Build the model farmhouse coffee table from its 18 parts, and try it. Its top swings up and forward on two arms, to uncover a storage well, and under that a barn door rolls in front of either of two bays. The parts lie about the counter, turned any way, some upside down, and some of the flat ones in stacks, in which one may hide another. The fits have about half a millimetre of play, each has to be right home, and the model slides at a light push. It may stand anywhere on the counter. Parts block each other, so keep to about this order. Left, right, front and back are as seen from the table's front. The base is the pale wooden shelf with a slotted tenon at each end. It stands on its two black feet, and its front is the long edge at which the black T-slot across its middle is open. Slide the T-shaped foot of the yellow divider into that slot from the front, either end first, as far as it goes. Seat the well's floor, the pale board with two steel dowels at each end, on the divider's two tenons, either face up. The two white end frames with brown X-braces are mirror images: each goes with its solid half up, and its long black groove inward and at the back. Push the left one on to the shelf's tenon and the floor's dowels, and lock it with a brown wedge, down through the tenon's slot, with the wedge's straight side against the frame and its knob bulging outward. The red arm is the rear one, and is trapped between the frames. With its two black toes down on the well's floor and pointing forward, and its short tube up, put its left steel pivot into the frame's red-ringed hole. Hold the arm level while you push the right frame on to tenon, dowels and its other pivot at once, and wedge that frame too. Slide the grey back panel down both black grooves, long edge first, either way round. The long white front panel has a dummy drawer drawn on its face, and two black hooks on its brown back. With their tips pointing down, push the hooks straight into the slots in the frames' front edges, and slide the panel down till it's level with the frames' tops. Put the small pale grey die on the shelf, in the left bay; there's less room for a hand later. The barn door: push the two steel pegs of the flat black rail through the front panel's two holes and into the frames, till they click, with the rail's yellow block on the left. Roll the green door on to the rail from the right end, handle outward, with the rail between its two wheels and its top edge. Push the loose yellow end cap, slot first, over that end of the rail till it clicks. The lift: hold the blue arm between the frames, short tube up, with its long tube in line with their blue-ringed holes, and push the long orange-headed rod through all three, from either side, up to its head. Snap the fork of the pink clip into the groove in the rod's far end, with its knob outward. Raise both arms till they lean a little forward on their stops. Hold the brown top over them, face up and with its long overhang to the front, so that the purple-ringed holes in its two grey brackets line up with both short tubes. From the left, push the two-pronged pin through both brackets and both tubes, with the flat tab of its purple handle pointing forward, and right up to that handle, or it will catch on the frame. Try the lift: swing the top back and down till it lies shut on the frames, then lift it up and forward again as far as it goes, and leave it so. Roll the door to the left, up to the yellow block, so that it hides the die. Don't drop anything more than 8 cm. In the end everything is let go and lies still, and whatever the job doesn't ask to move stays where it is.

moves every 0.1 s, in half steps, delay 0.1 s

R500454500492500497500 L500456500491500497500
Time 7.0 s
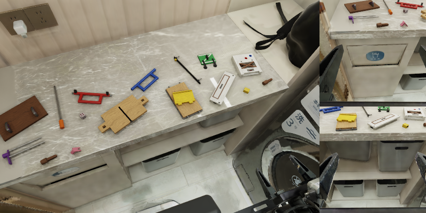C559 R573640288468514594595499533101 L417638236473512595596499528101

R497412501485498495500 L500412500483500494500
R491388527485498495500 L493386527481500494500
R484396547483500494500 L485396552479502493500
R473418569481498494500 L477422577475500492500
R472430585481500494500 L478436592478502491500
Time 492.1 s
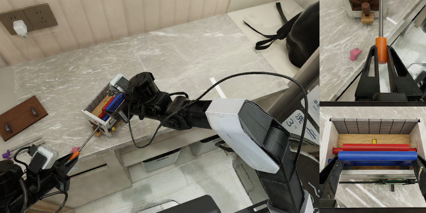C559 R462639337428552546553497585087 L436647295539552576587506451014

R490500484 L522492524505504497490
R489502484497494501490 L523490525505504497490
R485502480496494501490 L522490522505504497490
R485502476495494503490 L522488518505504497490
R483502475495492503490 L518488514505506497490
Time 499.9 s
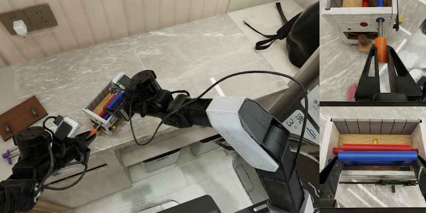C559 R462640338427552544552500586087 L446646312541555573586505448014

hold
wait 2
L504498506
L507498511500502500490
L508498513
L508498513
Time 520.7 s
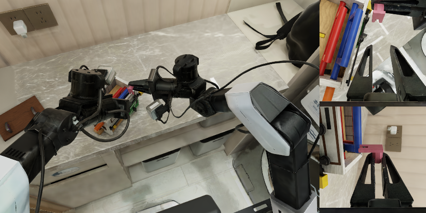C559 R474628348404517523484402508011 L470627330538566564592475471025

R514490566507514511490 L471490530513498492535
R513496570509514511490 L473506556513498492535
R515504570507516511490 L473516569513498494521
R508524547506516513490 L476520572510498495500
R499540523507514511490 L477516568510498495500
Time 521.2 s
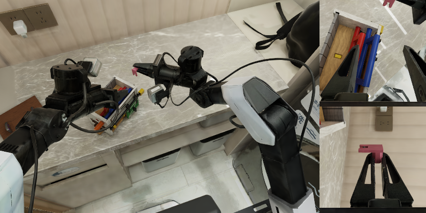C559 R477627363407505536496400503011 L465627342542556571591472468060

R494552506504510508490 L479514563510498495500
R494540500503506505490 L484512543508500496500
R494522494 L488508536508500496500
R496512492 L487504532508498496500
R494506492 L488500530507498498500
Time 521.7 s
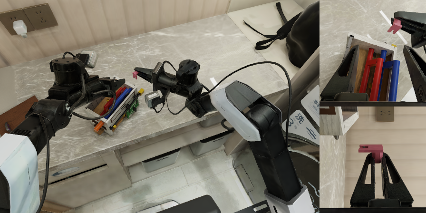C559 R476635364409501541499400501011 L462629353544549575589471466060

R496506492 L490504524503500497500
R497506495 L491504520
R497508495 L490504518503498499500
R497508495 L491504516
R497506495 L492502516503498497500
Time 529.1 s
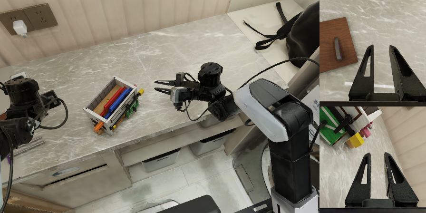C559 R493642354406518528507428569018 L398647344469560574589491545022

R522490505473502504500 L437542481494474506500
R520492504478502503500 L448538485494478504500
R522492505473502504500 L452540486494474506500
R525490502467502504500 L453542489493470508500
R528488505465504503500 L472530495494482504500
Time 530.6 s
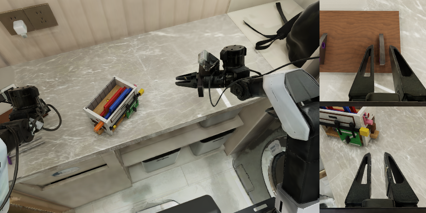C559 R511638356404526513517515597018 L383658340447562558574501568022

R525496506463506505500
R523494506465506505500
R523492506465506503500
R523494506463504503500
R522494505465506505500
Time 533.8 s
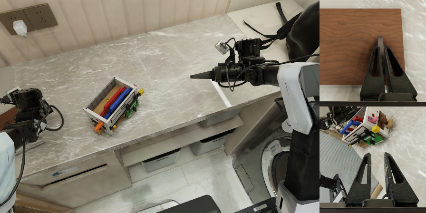C559 R522635357403522505520576562018 L381665343448562558575501567007

L501448503
L500434506
L499434504506500502494
L499456504
L499478504
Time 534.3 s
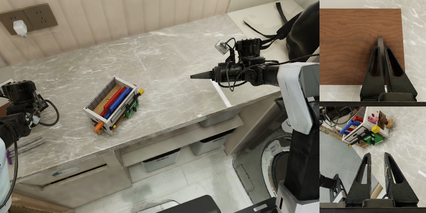C559 R522635357403522505520576562018 L381654343447562559575500567007

L499494502
L499496502
L499494502
L497494501
L499496502
L499494502
L499494502
L497496501
L499494502
L499494502
L499494502
R503476503503500499500 L509464492507510504494
R504452506504498499500 L518434485512522508494
R507476511507498498500 L530418480515524507494
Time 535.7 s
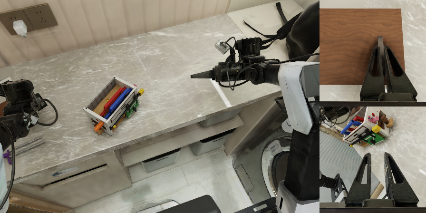C559 R523633358403523504520576561018 L383650342451559564580500560007

R508510513507498498500 L539420483516522508494
R508536513503498499500 L544432483515522507494
R505530510 L556444485511524506494
R501510503 L561446488513522506494
R500496500 L560446490513522506494
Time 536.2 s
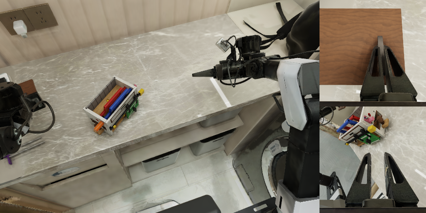C559 R524637360403524503520574564018 L394635339461549578589499545007

R500494500 L564450490513522506494
R500494500 L566454490513520506494
R500496500 L570458493511520506494
R500496500 L571464494511522506494
R500496500 L573466495513522504494
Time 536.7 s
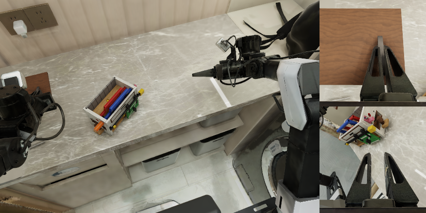C559 R524636360403523503520574564018 L409625337474541587596500529007

R500496500 L573468495511520504494
R498496499 L575472495511518506494
L577472498511520506494
L575474497511520506494
L575480497511518504494
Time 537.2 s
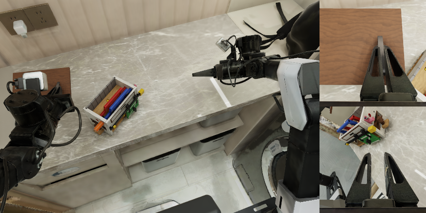C559 R524636360403523503520574564018 L427620336487533593599503513007

L578482498511518504494
L576486500509518505494
L576488500511518506494
L578492500511518506494
L580496501509520505494
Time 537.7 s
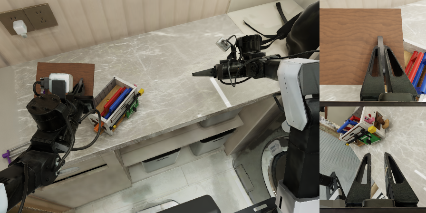C559 R524636360403523504520574565018 L445617336500525597600506499007

L579500503509520505494
L579498503509518503494
L579498503509518503494
L578502505511520506494
L580502505511520506494
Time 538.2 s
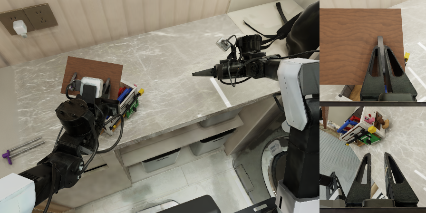C559 R524636360403523504520573565018 L463617337514518597598511484007

L576504506509518505494
L578506507511520504494
L578508507513520504494
L576514506511518504494
L575518508509520503494
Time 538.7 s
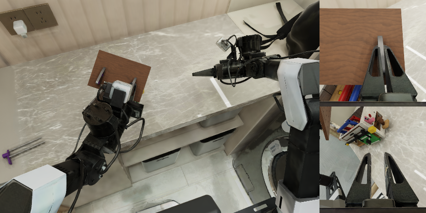C559 R524636360403523504520573565018 L481621339528512595594516470007

L575520510511522506494
L570520510513520506494
L570526510511520504494
L570532512511520504494
L565532513513520506494
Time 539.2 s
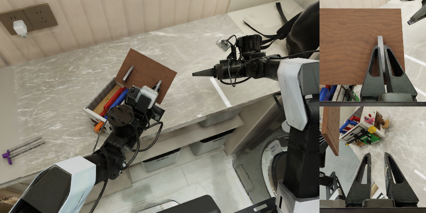C559 R524636360403523504520573565018 L498627341545506589586523455007

L560540516513522506494
L551542517513522504494
L541542516511518504494
L528530511509512503494
L518520510508510503494
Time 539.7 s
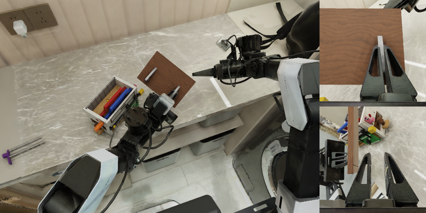C559 R524636360403523504520573565018 L510638344559502581577531444007

L513514511509510503494
L509514511508508501494
L507516511506506500494
L506512508506504502494
L504506506506504502494
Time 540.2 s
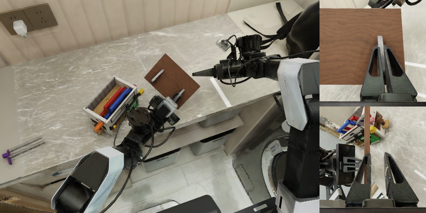C559 R524636360403523504520573565018 L514643346564500576572534439007

L504504506506504500494
L504504508506504500494
L504508508506504502494
L501502504506504502494
L499498504
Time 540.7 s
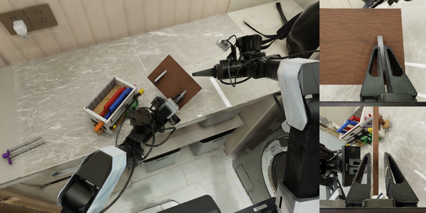C559 R524636360403523504520573565018 L515646347567499574569536437007

L497494503
L497492501
L497492501
L497492501
L497492501
L497492501
L497492501
L497492501
L498494499
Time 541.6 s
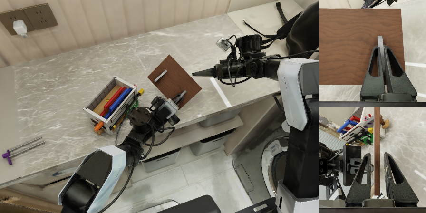C559 R524636360403523504520573565018 L515646347568498574569537438007

L500496500
hold
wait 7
R490500499
R479502499
R463508498
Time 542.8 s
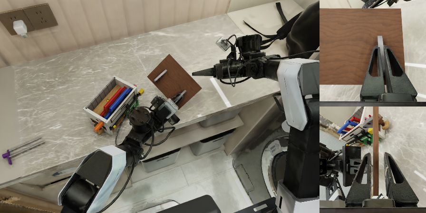C559 R523635361403523504520573565018 L515645347568498574569537438007

R456514498
R470514496
R475514498
R477514501
R475512498
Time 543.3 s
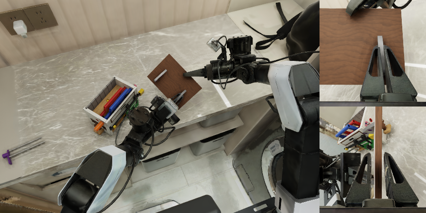C559 R515637361403523504520573566018 L515645347568498574569537438007

R478512497
R487508500
R487508500
R485508499
R482506498
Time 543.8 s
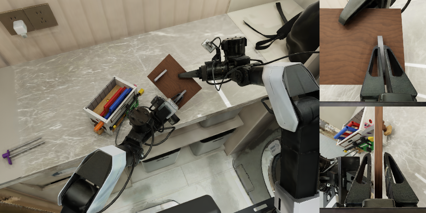C559 R512638361403523504520573566018 L515645347568498574569537438007

R483506501
R487508500
R494506500
R498504499
R498504499499500497482
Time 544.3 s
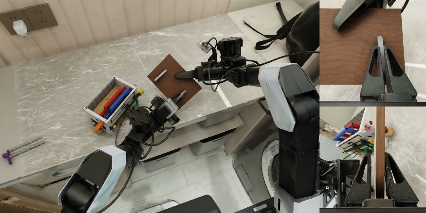C559 R510638361403523504519573566018 L515645347568498574569537438007

R498504499499500497482
R498502499498500499493
R499504497498500499493
R499504497500500500493
R498504499
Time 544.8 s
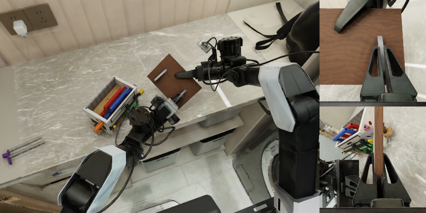C559 R510638361403523504520573565008 L515645347568498574569538438007

R498504499
R499504497
hold
R498504499
R498504499
R499504497
R499504497
R498504499
R498504499
hold
R499502497
R499504497
L500500500500500500514
L499500502501500498511
L500500500500500500507
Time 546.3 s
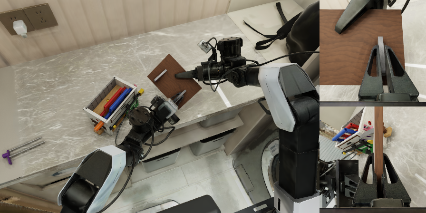C559 R510639361403524505521573565008 L515644347567496574569538439017

L500508500
L500510500
L500512500
R495492496516496501493 L483510480
R492486493533494502493 L466510462
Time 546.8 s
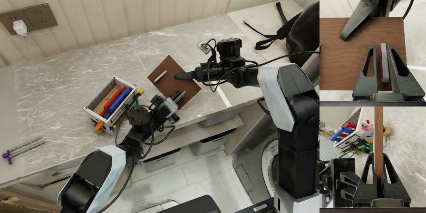C559 R509640361403524505520571568008 L514643346568495574569538439017

R489480490539494502493 L456508454494498500500
R490480492541494503493 L452506455492494499500
R488482492539494504493 L454498449484484499500
R488486492535494503493 L456492443478476497500
R492490493523496501493 L475488454484486497500
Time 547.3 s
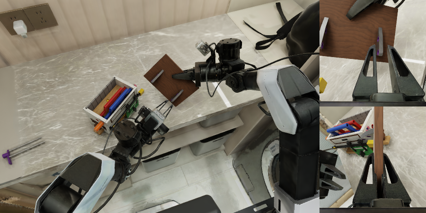C559 R506636359402520506514544589008 L502642335558501581577532445017

R494488494521498501493 L473492455486490498500
R494486494527496502493 L451500457482482498500
R490486492528496503493 L447506455479482499500
R490486492527496502493 L444500458484484499500
R490486492527496502493 L439502461484484499500
